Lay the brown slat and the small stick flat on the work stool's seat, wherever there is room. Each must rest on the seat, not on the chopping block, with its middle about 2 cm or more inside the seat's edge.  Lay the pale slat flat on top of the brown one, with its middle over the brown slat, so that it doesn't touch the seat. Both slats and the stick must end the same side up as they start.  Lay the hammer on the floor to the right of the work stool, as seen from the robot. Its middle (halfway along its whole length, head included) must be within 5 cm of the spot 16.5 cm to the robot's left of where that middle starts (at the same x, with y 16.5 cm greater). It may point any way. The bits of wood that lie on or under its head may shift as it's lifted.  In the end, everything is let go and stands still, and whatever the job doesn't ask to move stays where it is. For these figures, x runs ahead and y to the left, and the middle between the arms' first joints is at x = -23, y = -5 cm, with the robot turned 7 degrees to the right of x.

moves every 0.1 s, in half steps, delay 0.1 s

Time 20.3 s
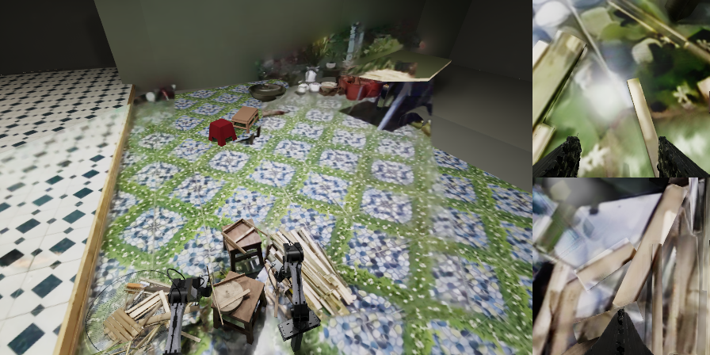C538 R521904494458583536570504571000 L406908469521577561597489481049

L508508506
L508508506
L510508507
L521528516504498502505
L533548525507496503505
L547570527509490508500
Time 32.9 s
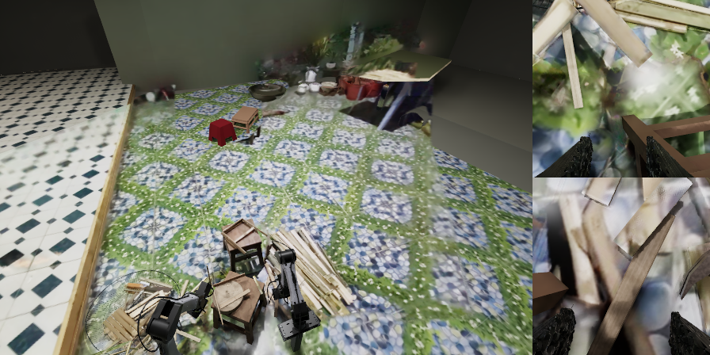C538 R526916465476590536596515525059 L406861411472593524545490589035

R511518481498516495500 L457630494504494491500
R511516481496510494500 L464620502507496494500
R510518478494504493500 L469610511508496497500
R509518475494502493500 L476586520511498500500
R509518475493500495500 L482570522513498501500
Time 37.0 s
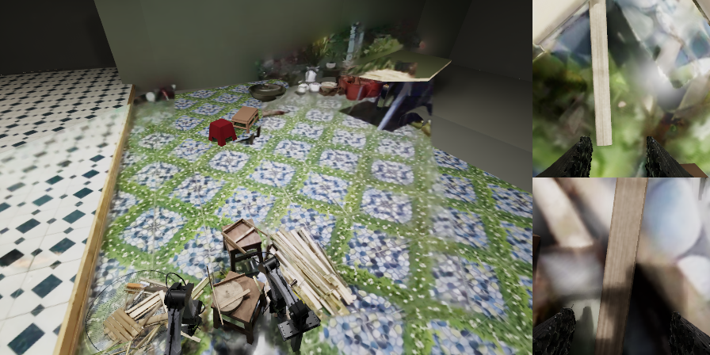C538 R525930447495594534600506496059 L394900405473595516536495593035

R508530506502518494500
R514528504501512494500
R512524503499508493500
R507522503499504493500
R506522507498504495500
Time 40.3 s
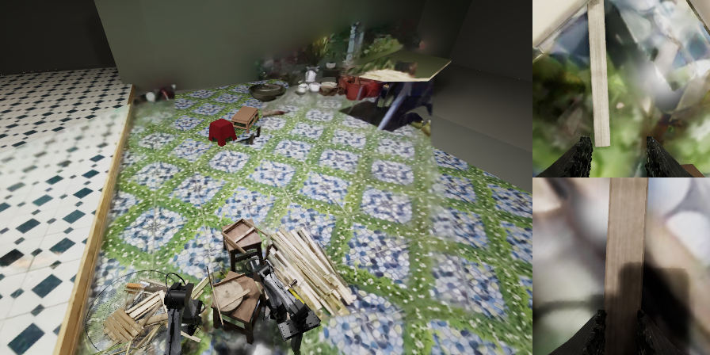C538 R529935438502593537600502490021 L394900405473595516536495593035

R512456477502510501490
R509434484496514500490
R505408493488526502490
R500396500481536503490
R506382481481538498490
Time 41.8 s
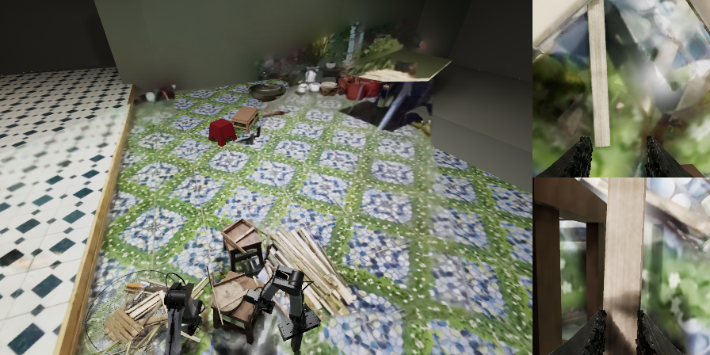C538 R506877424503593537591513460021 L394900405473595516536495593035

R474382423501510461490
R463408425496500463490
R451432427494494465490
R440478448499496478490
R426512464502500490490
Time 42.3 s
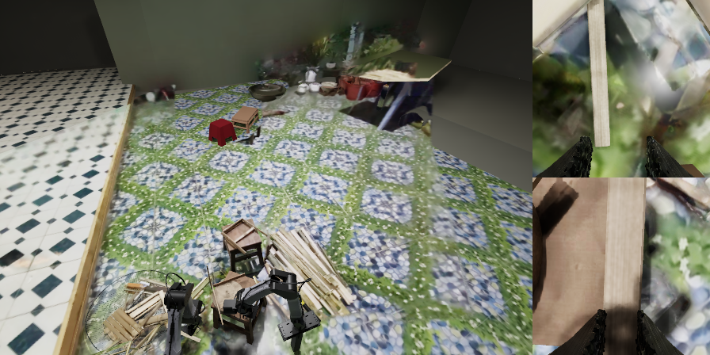C538 R485860409508593536593506463021 L394900405473595516536495593035

R449542487507506494490
R465552505510510498490
R488546517510508498490
R500536524510504498490
R501508518504502500490
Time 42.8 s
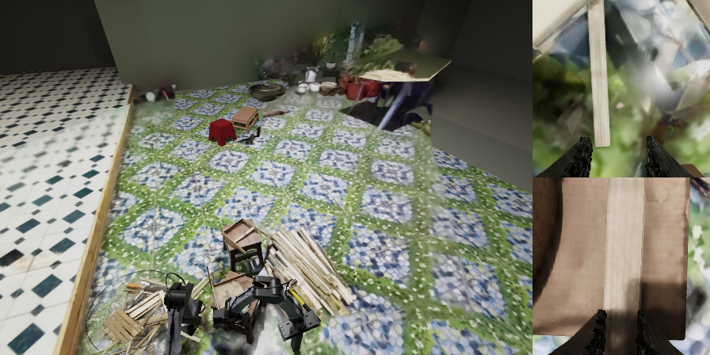C538 R477870406513592538592503462021 L394900405473595516536495593035

R500500500500500500490
R500500500
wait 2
R500500500500500500522
R500500500500500500522
R500500500500500500519
hold
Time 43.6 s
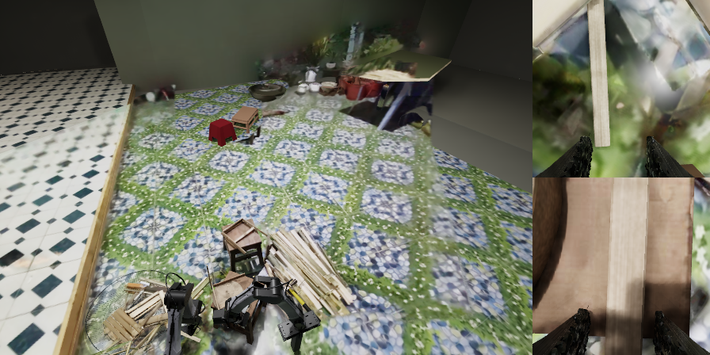C538 R477870406512592538592504462041 L394900405473595516536495593035

hold
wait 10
R500470500500500500521
R498440499498500504522
R515410505497490503511
R530382511491480505500
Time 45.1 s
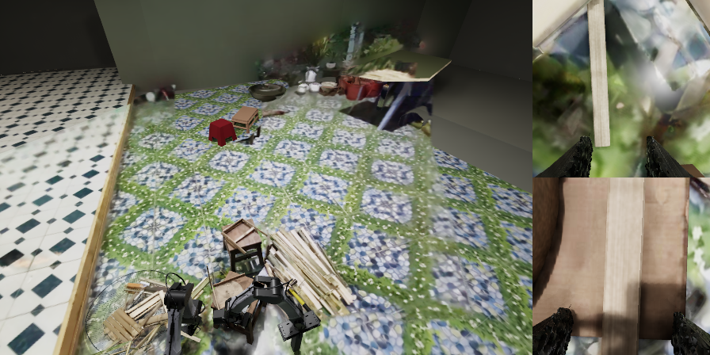C538 R478868406513592538593503462062 L394900405473595516536495593035

R569394532487464505500
R614430554484452497500
R643484573485444494500
R630516578485436500500
R601536579490434509500
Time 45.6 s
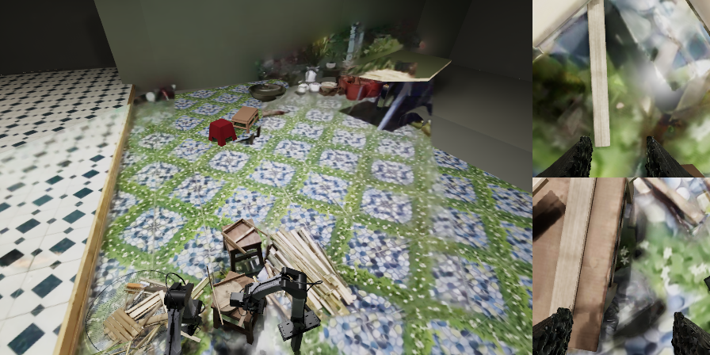C538 R502858416507595530598499481062 L394900405473595516536495593035

R577544579494432515500
R554548582501434518500
R543550586506434520500
R537556590511434520500
R537558597513436521500
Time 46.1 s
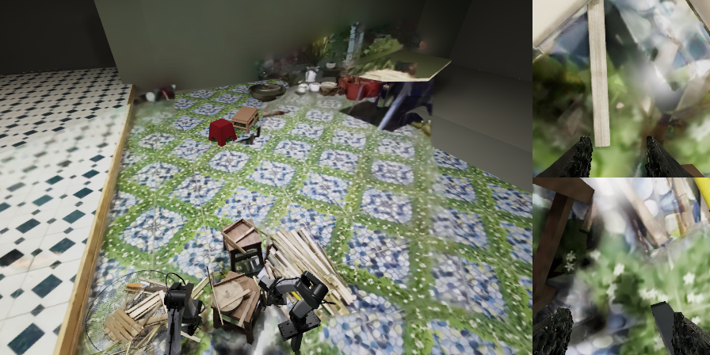C538 R527872428501598519600499504062 L394900405473595516536495593035

R536562607521434522500
R538562619529434524500
R541564636541430526500
R546566655552430527500
R547564662561432524500
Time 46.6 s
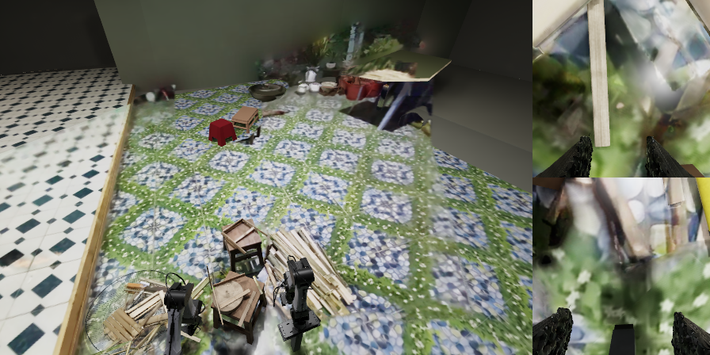C538 R542891435489599511597508522062 L394900405473595516536495593035

R546556675571436522500
R540542664573442517500
R537536640567452512500
R523522608553460508500
R515514585543470506500
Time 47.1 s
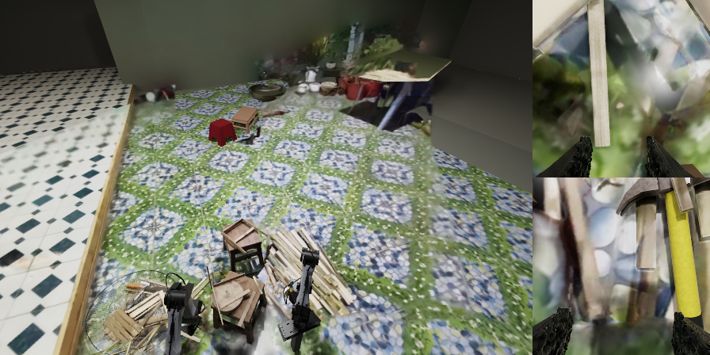C538 R551909456471592527587513548062 L394900405473595516536495593035

R508496567535478504500
R504488552529484504500
R501482544523490501500
R500482539521492502500
R501484538519494502500
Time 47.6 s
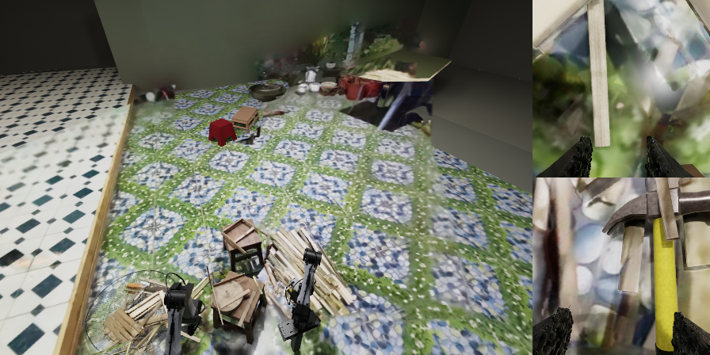C538 R552910460468590531583510555062 L394900405473595516536495593035

R501484538519494502500
R502484536518496503500
R500484535516496503500
R500484535516496503500
R501486533516496503500
R501486533516496503500
R500486535516496503500
R501486533516496503500
R501486533516496503500
R501486533516496503500
R501486533516496503500
R512498549524492504500
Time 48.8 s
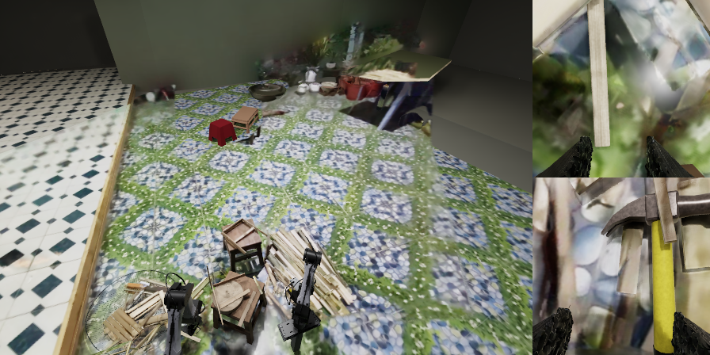C538 R551910461468589532582510556062 L394900405473595516536495593035

R522512560528490506500
R530536566531490505500
R529548563531488505500
R517534547525488502500
R508536536519490502500
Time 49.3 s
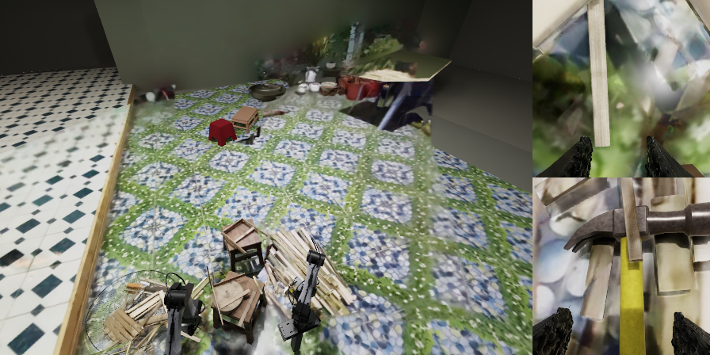C538 R556918470464583542580505560062 L394900405473595516536495593035

R504536532515492500500
R503544528513494501500
R501540522511496500500
R500530520509498500500
R498524519509498500500
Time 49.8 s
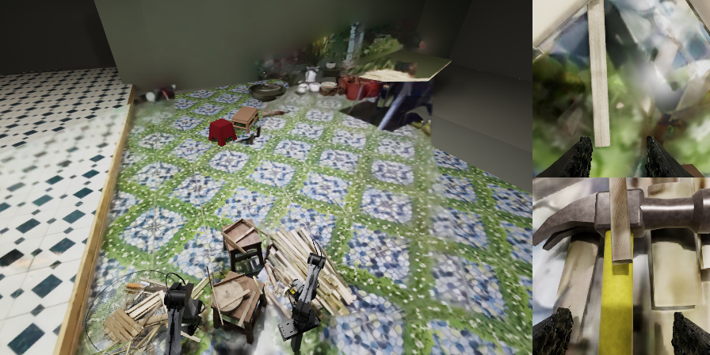C538 R556927473462582544578503562062 L394900405473595516536495593035

R498520519508498501500
R499514517506498501500
R498508510502500501500
R497504503500500500500
R496504494496502500500
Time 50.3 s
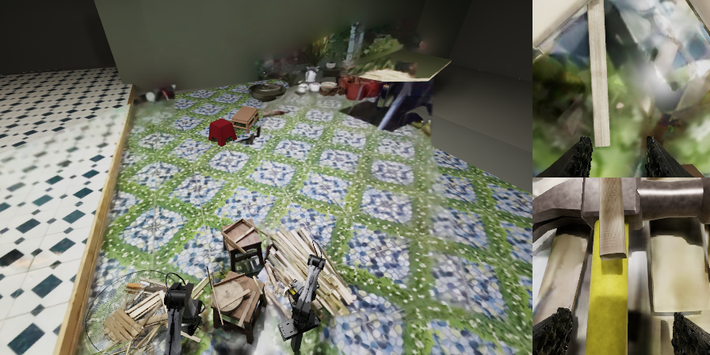C538 R556931474462581544578502562062 L394900405473595516536495593035

R494506489493502501500
R495506491494502499500
R496506494494502499500
R496506494494502499500
R496506494494502499500
R498506495494502499500
R498506495494502499500
R498506495
R499506493
R498506495
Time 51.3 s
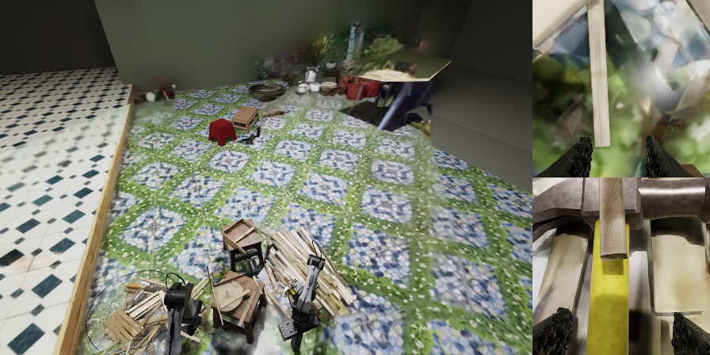C538 R556931474463582544579503562062 L394900405473595516536495593035

R497504492
R497506492
R497506492
R498506495
R497506492
R497502497497502501460
R500500500500500500460
R500500500500500500460
R507498505502502496477
R507498505502502496479
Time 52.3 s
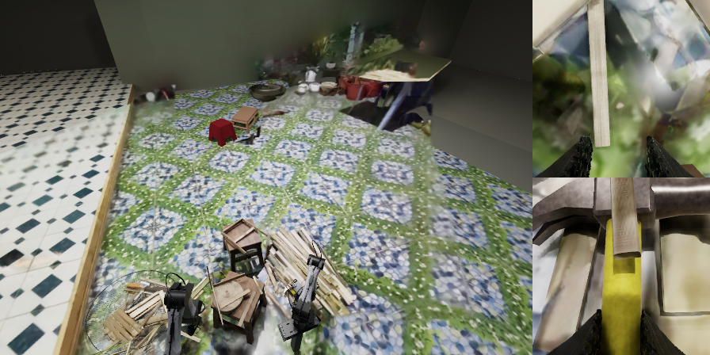C538 R555931473461582543578504562022 L394900405473595516536495593035

R508498508503502497479
R508498508503502497479
R508498508
R508498508
R508498508
R508498508
R506498507
R505498509
R505498509
R506498507
R518466514507500494490
R532436521512500492490
R541424487512500492490
R548416464513500495490
R525430443508482492490
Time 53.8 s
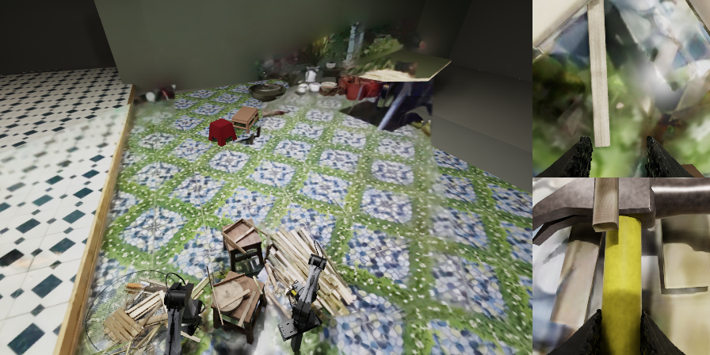C538 R559926467465583543581504559022 L394900405473595516536495593035

R492446429500462489490
R455458424494438489490
R433466419488422488490
R411484405483414493490
R394496388477408497490
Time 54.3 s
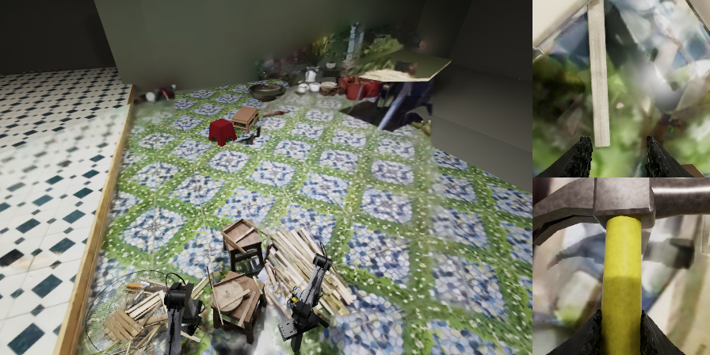C538 R553922451462589527560502580022 L394900405473595516536495593035

R385498389480410502490
R384498391481412503490
R382502405488420508490
R382504416491426511490
R384512445495442515490
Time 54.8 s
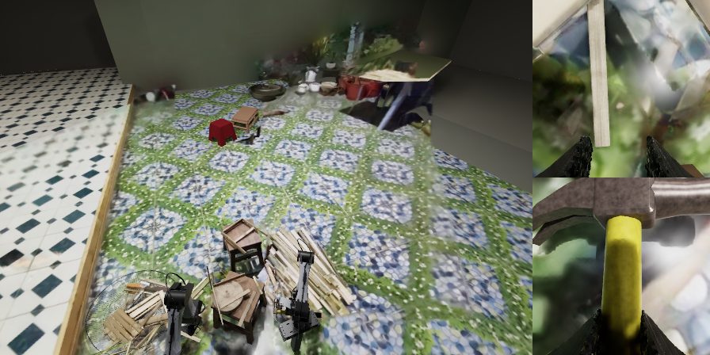C538 R531924437458591500512506599022 L394900405473595516536495593035

R387516475500454520490
R404530504503476523490
R421540522503490523490
R450536515500500520490
R471528502496504514490
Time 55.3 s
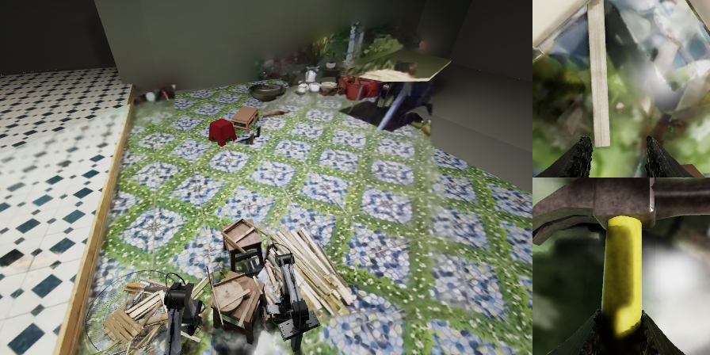C538 R512933433453588489483504599022 L394900405473595516536495593035

R484514497497502507490
R488508502
R488506502
R488506502
R489506500
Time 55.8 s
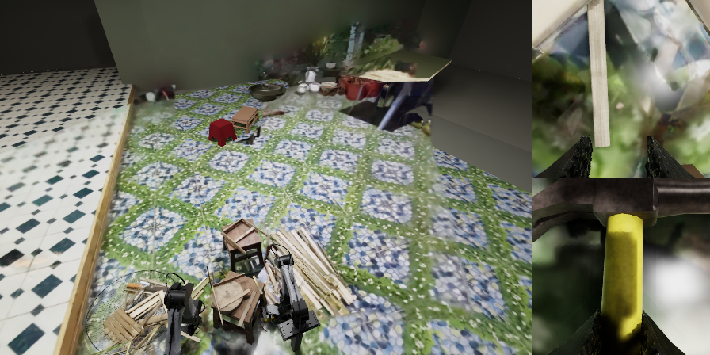C538 R511934433452587488485505599022 L394900405473595516536495593035

R490506502
R490506502
R490506502
R491506500
R489506500
R491506500
R491506500
R491506500
R496502500501498503528
R499500502500500500528
R498500499500500500523
